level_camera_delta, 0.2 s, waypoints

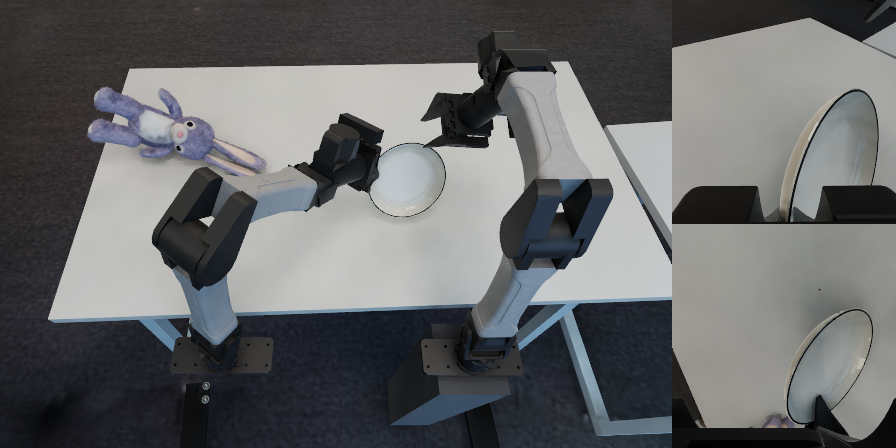R 195 611 581, -24 91 34, 6 36 -93, 55. L 95 732 561, 63 46 63, 75 -14 -65, 9. Camera 846, 1 86 51, 100 -1 0

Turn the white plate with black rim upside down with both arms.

R495499504496509509498 L485483515523497510491
